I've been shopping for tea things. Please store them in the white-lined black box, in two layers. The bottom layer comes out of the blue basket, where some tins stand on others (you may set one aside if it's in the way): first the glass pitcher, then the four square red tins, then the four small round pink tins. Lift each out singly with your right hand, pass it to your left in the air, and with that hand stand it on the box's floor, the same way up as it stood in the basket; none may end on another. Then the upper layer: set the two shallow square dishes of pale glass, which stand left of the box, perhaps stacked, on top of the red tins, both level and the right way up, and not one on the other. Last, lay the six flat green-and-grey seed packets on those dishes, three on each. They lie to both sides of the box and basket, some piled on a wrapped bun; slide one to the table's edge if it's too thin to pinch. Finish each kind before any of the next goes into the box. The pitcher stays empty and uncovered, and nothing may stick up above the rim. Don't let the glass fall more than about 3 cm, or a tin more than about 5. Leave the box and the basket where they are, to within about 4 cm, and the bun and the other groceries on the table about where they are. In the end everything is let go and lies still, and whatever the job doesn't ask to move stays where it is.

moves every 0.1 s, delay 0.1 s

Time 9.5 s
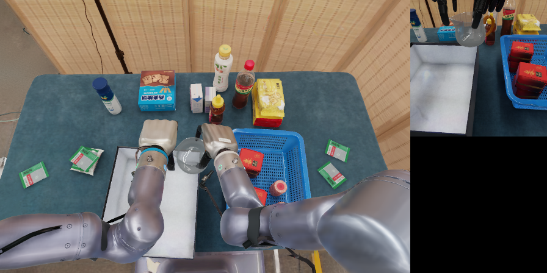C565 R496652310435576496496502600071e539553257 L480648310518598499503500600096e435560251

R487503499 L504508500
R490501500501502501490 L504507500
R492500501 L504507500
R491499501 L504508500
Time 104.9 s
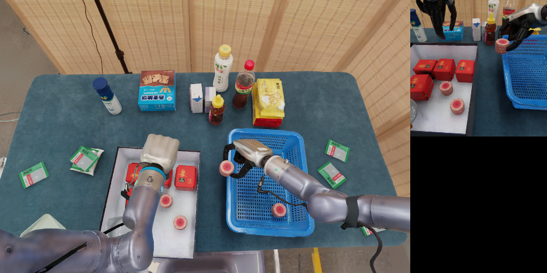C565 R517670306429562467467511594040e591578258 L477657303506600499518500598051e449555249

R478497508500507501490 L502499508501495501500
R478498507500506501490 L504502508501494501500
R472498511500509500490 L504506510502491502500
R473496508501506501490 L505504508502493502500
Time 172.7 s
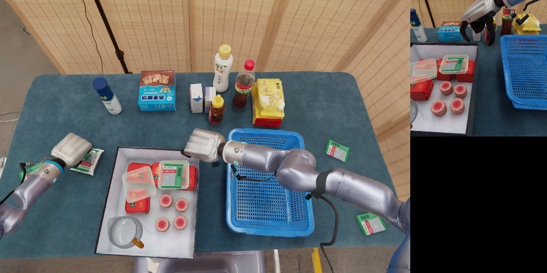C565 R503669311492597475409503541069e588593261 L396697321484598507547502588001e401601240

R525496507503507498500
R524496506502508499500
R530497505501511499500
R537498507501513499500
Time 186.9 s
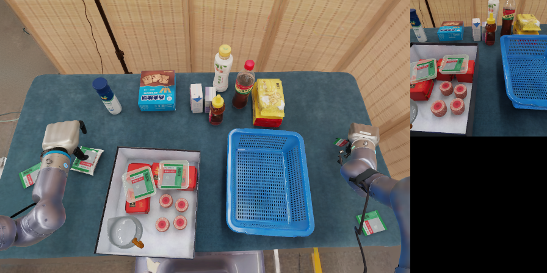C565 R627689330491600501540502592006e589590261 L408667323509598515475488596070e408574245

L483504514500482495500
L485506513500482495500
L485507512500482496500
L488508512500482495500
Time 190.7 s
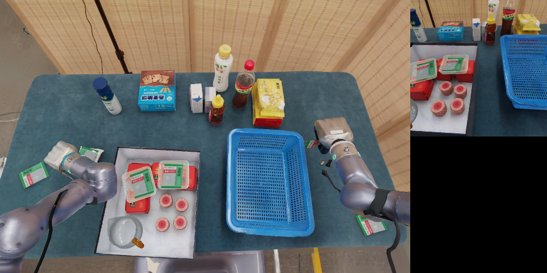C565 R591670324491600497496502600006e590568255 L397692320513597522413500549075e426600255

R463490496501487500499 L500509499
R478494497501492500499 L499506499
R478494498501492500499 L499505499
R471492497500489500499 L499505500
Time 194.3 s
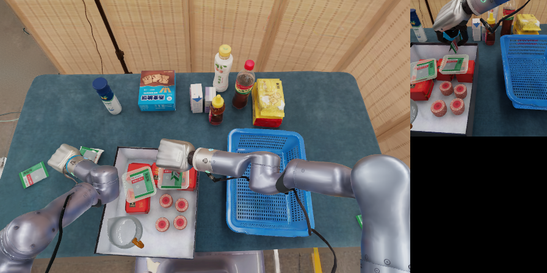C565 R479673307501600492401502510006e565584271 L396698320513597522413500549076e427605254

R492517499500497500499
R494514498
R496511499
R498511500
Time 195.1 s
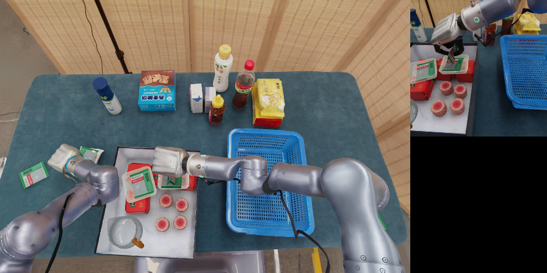C565 R476682307501600493400502508006e560591272 L396698320513597522413500549076e427605254

R501505500
R500505499
R500507500
R500506500
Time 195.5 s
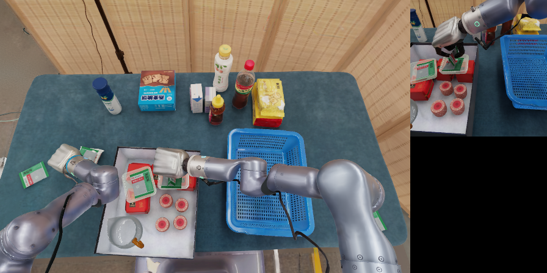C565 R476684307501600493400502508006e559593272 L396698320513597522413500549076e427605254

R501502500
hold
hold
hold
R500497499500499500540 L500501500500500500492
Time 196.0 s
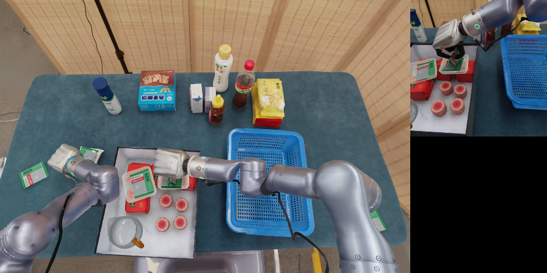C565 R476685307501600492400502508006e559594272 L396698320513597522413500549076e427605254

R500494499500499500540 L500502500500500500492
R500495501500499500540 L501502500500500500484
R500497500500500500540 L501502499500501500484
R500499501501500500529 L501501500500501500484
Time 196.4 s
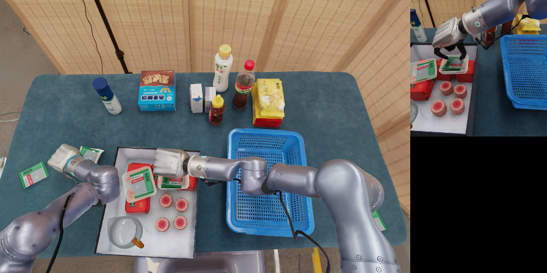C565 R476684307502600493400502506060e559592272 L396698320513597523413500549057e428605254

R500499500499500500513 L500500499500500500484
R502491500500501500505 L500500500500500500484
R503482501 L500500500500500500484
R514479497499504501500 L500500500500500500484
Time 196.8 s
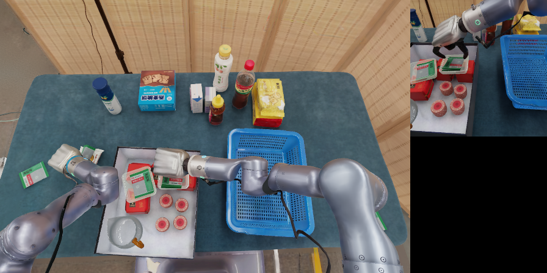C565 R477680306501600493400502507069e563590271 L396698320513597522413500550028e427605254

R525479495499506500500 L500500500500500500485
R530481493498508500500 L501500500500500500489
R532485493499509501500 L501500500500500500492
R534490491497510501500
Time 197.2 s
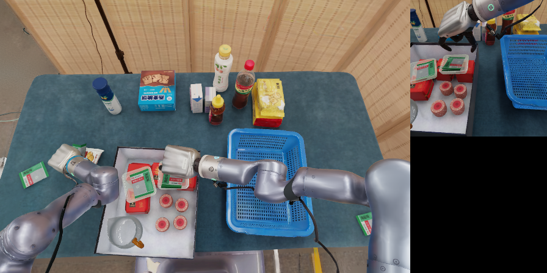C565 R487672304502600497401502513069e574586268 L396698320513597522413500550006e427605254

R535492489495511501500
R522493495498506501500
R523495495499506500500
R530495493501507500500
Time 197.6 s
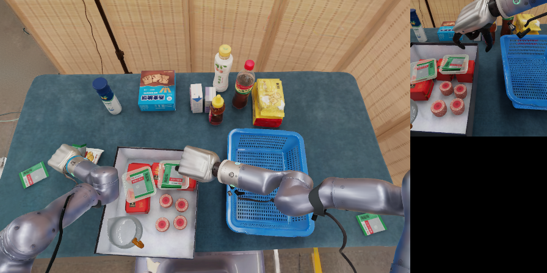C565 R497670302501600493403502522069e581580264 L396698320513597522413500550006e427605254

R536495492500509500500
R524497496499506500500
R524498496499506500500
R530497493500507500500
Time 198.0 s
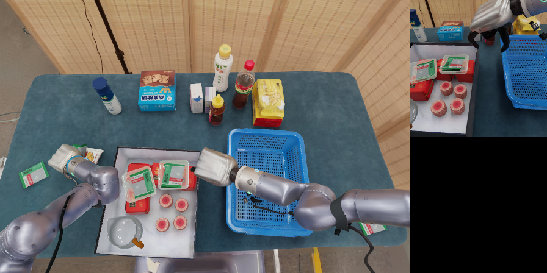C565 R509668299501600494405502531069e587575260 L396698320513597522413500550006e427605254

R537498491500509500500
R524498495500506500500
R524499495499506500500
R530497493500507501500
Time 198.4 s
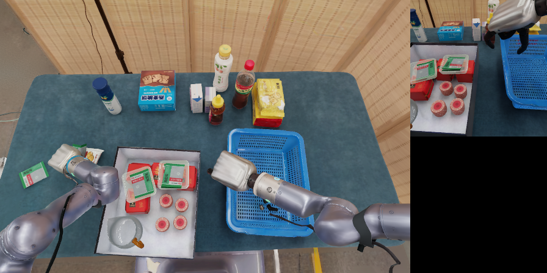C565 R520667297501600494408503539069e593572255 L396698320513597522413500550006e427605254

R537499491500508500500
R524499494500505500500
R524499494500506500500 L500496500
R530499492500507500500 L500491500
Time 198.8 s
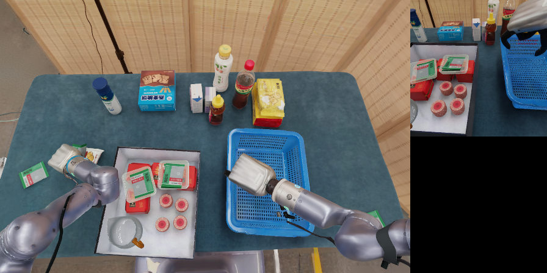C565 R531667294500600495412502547069e598570249 L396698320513597522413500550006e427605254

R537501491500508500500 L499487501
R523500494500505500500 L498491501
R523500494500505500500 L499489501
R529499492500507500500 L500485500500502500499
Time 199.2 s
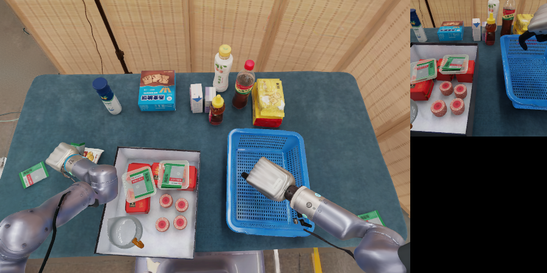C565 R543667291500600495416502554069e603568242 L397694320513597522413500550006e426601255

R537501491500509499500 L499481501
R523501494500505500500 L498487501
R523501493500505500500 L501486500501504500499
R530501493501507500500 L505483498500507500499
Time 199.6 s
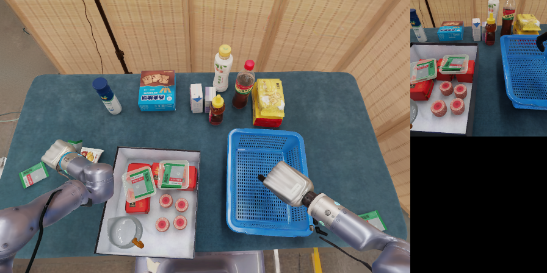C565 R554667289500600496421502561069e606566236 L397689320514597522415500552006e424595255

R538502491500509500500 L503479497500508501499
R524501494500505500500 L501485499500504501499
R524501495500505499500 L499493500
R530501493501507500500 L499498500
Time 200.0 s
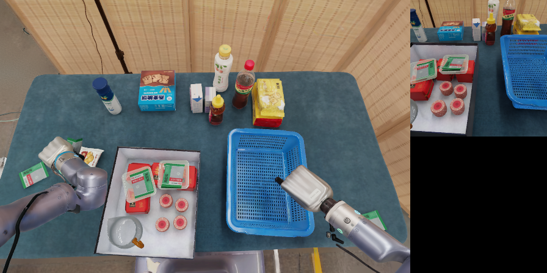C565 R565667286499600496427502568069e608565231 L399683319515597521419500558006e420589254

R538503491500508499500
R523502493500505500500
R523502495501505500500
R530503493500507500500
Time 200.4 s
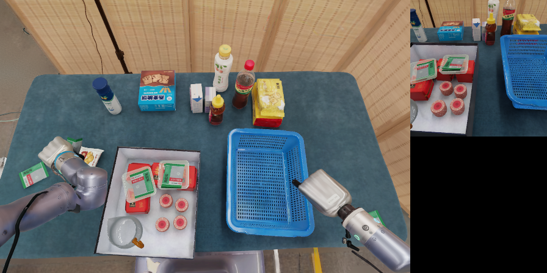C565 R578668284499600498434501575069e609565226 L399683319515597521419500558005e420588254

R537505490500508499500
R523502494500505500500
R523503493500505500500
R529504492501506500500
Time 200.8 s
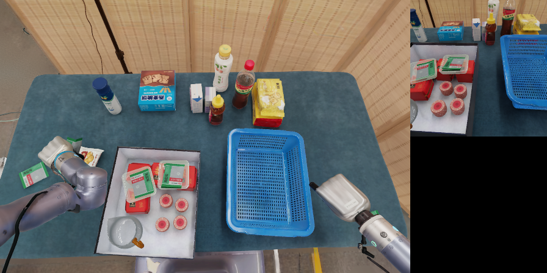C565 R589669281500600498440502580069e610566223 L399683319515597521419500558005e420588254

R536506490500508500500
R521504494500505500500
R521504494500505500500
R529505492500507501500
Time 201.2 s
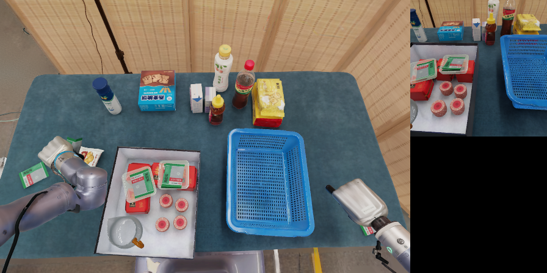C565 R600671278500600498448501585069e612567221 L399683319515597521419500558005e420588254

R536507490500508500500
R521505493500505500500
R521506493500505500500
R528507493500506501500
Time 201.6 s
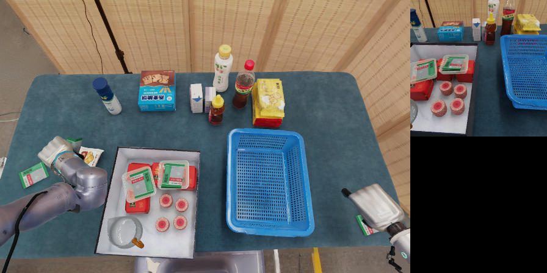C565 R611673276500600498454501589069e613570219 L399683319515597521419500558005e420588254

R535509490500508500500
R521506494500505500500
R521508493500505500500
R528510493501506500500
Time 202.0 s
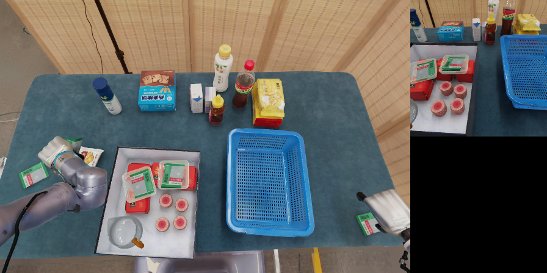C565 R622675273500600499462501593069e614573217 L399683319515597521419500558005e420588254

R533512490500508500500
R520508494500505501500
R519511495500505501500
R524516494501505500500
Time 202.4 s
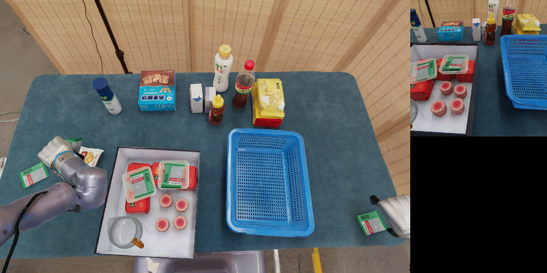C565 R633680271500600499470501596069e616580215 L399683319515597521419500558005e420588254

R525517492500506500500
R515518495500504501500
R508518498
R504517498500502501500
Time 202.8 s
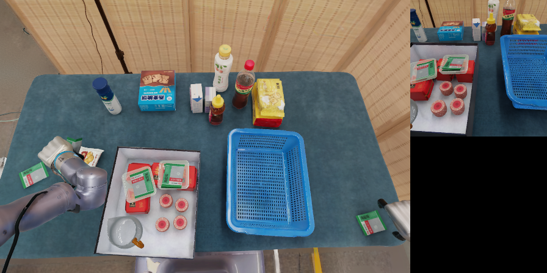C565 R641687269501600500476501597069e617587214 L399683319515597521419500558005e420588254

R503513498
R502511499
R501509500
R500508500
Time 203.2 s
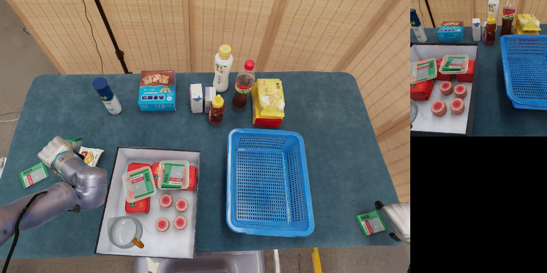C565 R642692269500600500477500597069e617593214 L399683319515597521419500558005e420588254

R500508500
R499508500
R499508500
R500505500
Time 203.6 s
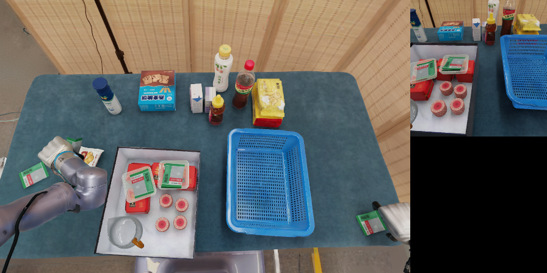C565 R642694269500600500477500597069e617595214 L399683319515597521419500558005e420588254

hold
hold
hold
hold
R500506500500499500505 L508489497500508500500
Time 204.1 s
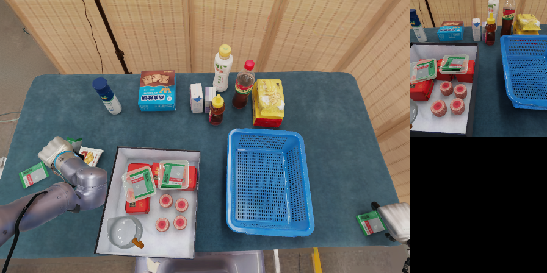C565 R642695269500600500477500597069e617597214 L399683319515597521419500558005e419586253

R500513501500497500505 L515477493500516500500
R498514500499497500505 L522475489500516500500
R498511500 L526479486500512500500
R499508502 L529483486500512500500
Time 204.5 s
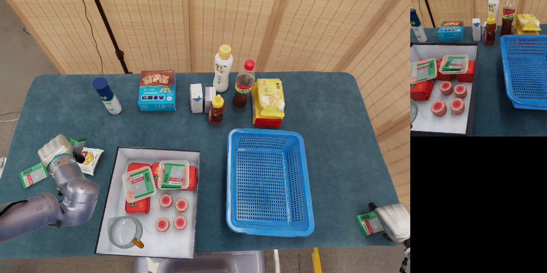C565 R642700269500600499475501597071e616602214 L407675314519597517432500573005e416578251

R499507501 L530484487500511500500
R498506500 L531486486500510500500
R498506500 L532487486500510500500
R499506500 L533490485500511500500
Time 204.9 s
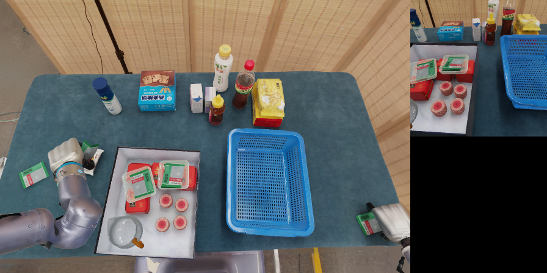C565 R642702269501600499475501597071e616604214 L419669308521597514443500582005e417572250

R499505500 L534492485501511500500
R499505500 L534494485500510500500
R499503500 L533499485500511500500
L535504485500512500500
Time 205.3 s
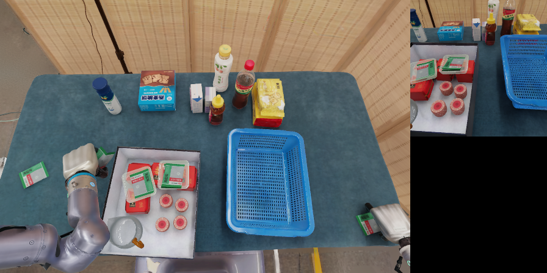C565 R642703269500600499475501597071e615606214 L430667303523597512454500589005e419570251

L529506486499510500500
L525511487500511500500e503515506
L522516488500512500500e501521506
L514514490499507500500
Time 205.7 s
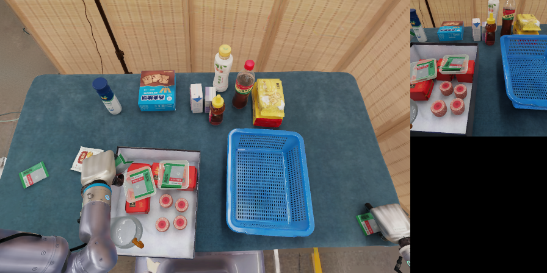C565 R642703269500600499475501597071e615606214 L443671298525597508471499596005e422574253

L508515495499505500500
L506517497500507500500
L505515496500505500500
L503513497499503500500
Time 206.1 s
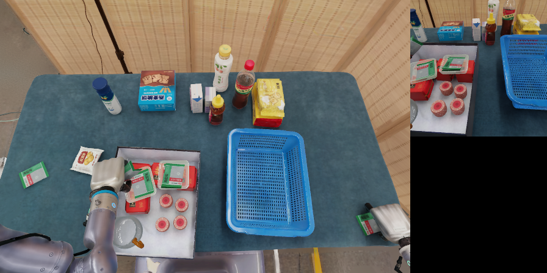C565 R642703269501600499474501597071e615606214 L445676296525597506478500598005e422580254

L502512500500503500500
L501512499
L501510499
L500508500
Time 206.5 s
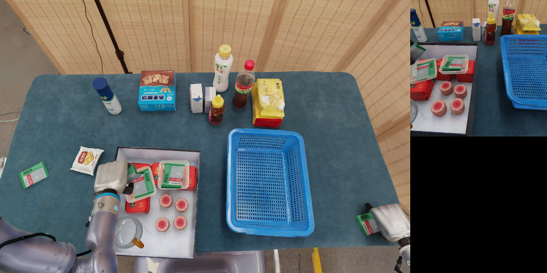C565 R642703269501600499474501597071e615606214 L446680296525597505481500598005e422584254

L500508500
L500506499
L500506499
L500507500
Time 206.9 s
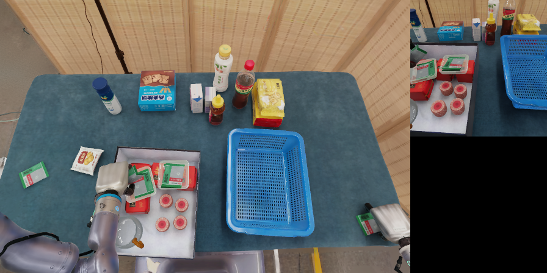C565 R642703269501600499474501597071e615606214 L446682296525597505481500598005e422586255

L501506500
L501503500
hold
hold
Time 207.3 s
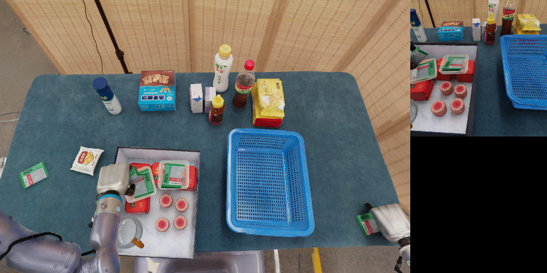C565 R642703269501600499474501597071e615606214 L446684296525597505481500598005e422588255

hold
L503501500
L506500500
L508500501
L505499501
L502499500
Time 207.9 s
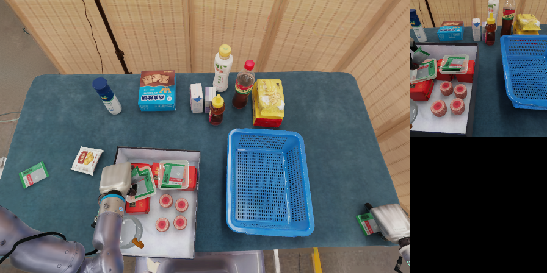C565 R642703269501600499474501597071e615606214 L448684296525597505481500598005e423588255

hold
hold
R499500500500499500492 L501499500500501500540
R499500500500499500492 L501499500500501500540
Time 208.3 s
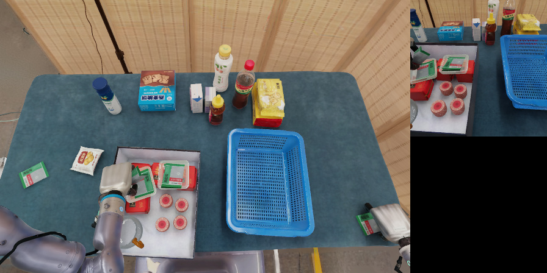C565 R642703269501600499474501597071e615606214 L448684296525597505481500598015e423588255

R500501500500500500484 L501500501500500500540
R501501499500501500484 L501500500500500500540
R502501498500501500484 L501500500500500500529
R503500499500500500484 L501500500500500500513
